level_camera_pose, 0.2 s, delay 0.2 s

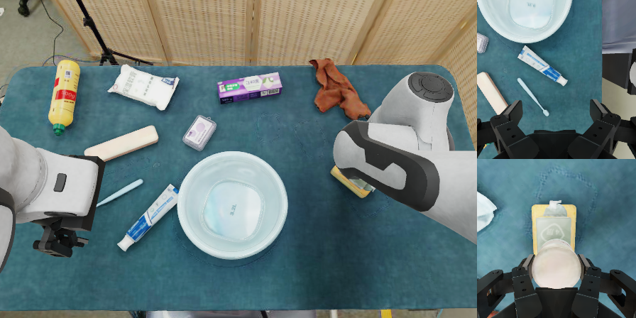R 303 755 291, 0 100 0, -68 0 -73, 52. L -254 531 113, 2 100 1, -6 1 -100, 85. Camera 852, 0 93 37, 100 0 0
R576689323500600500432500427052 L437633278502600501494501400085

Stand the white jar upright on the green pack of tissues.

R579689321500600500432500427012
